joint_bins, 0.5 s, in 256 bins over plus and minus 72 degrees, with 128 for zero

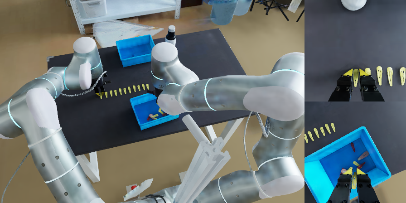R joints 75 -55 -39 121 -1 46 66, 475 -48 98, 0 0 -100, -40 -92 0, 8. L joints -15 -54 29 80 27 38 -12, 679 248 13, 0 0 -100, -4 -100 0, 12. Camera -108 146 1091, 52 -13 -85, -25 -97 0

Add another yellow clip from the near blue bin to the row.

121 130 132 125 121 126 106 6 128 128 128 128 128 128 128 20
